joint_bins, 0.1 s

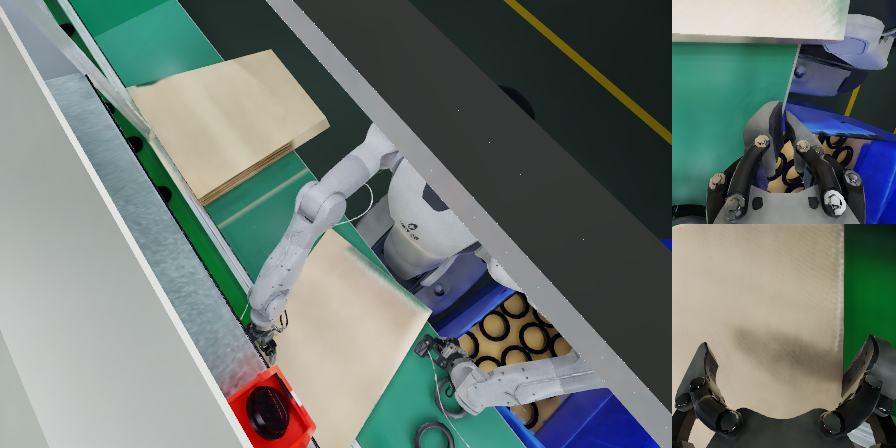R joints -170 98 102 -41 89 -2 24, 689 -31 41, 57 32 -76, 24 -95 -22, 126. L joints 22 3 8 -115 8 -57 -51, 200 318 22, -25 -49 -83, -88 -24 41, 0. Camera 462 89 1239, -19 -24 -95, -78 63 0

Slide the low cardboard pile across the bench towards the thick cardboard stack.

128 129 128 129 128 128 128 255 128 128 128 128 128 128 128 0
